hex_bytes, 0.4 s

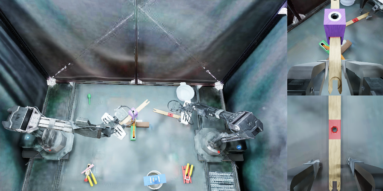R 279 1206 432, -25 97 8, 28 -1 96, 47. L -77 1012 322, 46 76 46, 70 2 -72, 21. Camera 1228, 3 90 43, 100 -3 0

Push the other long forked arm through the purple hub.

7FB8048588008008003C4800800800800800800FFF
